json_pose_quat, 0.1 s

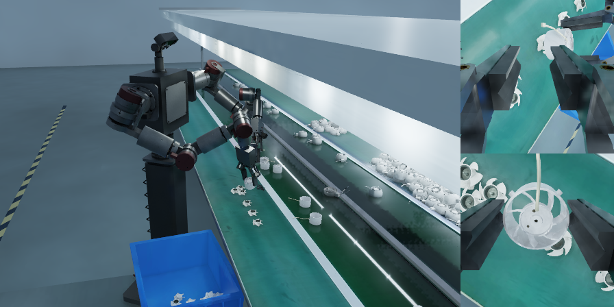R 432 -82 105, 3 35 -94, 90 -42 -13, 50. L 425 36 172, 17 -63 -76, -13 -78 61, 25. Camera 934 -1742 871, -32 88 -34, 94 34 0
{"right": {"position": [0.432, -0.082, 0.105], "rotation": [0.143, -0.835, -0.520, -0.107], "gripper": 0.050}, "left": {"position": [0.425, 0.036, 0.172], "rotation": [0.331, 0.937, -0.034, 0.102], "gripper": 0.025}}

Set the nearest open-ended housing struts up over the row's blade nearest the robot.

{"right": {"position": [0.431, -0.105, 0.063], "rotation": [0.044, -0.884, -0.464, -0.044], "gripper": 0.044}, "left": {"gripper": 0.026}}
